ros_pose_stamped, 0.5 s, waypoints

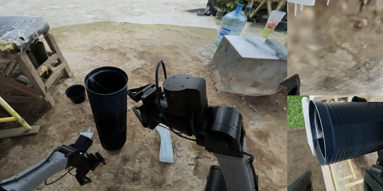R 217 -17 547, 64 68 -34, -24 -24 -94, 59. L 168 180 57, -2 -40 -92, 74 -62 26, 97. Camera -73 -35 861, 70 -2 -71, -1 -100 3
right_pose: {position: {x: 0.2169, y: -0.0172, z: 0.5466}, orientation: {x: -0.760, y: 0.305, z: -0.210, w: 0.534}}
right_gripper: {position: 0.0592}
left_pose: {position: {x: 0.1675, y: 0.1797, z: 0.0567}, orientation: {x: 0.896, y: 0.396, z: -0.089, w: 0.182}}
left_gripper: {position: 0.0971}

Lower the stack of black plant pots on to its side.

right_pose: {position: {x: 0.2674, y: 0.0322, z: 0.5175}, orientation: {x: -0.761, y: 0.308, z: -0.200, w: 0.535}}
right_gripper: {position: 0.0583}
left_pose: {position: {x: 0.1674, y: 0.1799, z: 0.0566}, orientation: {x: 0.896, y: 0.396, z: -0.089, w: 0.182}}
left_gripper: {position: 0.0977}
